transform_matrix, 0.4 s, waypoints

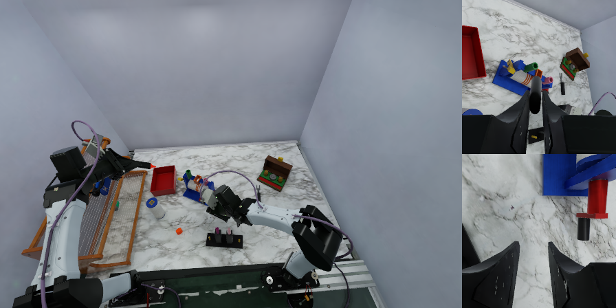R 272 -31 79, 46 51 -73, 87 -45 23, 34. L 358 267 349, 82 -46 -34, -13 -73 67, 12. Camera -111 -68 879, 67 -4 -74, -8 -100 -2
right matrix: 0.210 0.865 0.455 0.272 0.731 -0.448 0.514 -0.031 0.649 0.225 -0.727 0.079; gripper: 0.034
left matrix: 0.556 -0.126 0.822 0.358 0.507 -0.732 -0.455 0.267 0.659 0.670 -0.343 0.349; gripper: 0.012

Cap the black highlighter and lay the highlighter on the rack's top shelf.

right matrix: -0.150 0.985 0.087 0.250 0.841 0.080 0.534 0.057 0.519 0.154 -0.841 0.088
left matrix: 0.556 -0.127 0.822 0.358 0.506 -0.733 -0.455 0.268 0.660 0.668 -0.343 0.349; gripper: 0.000
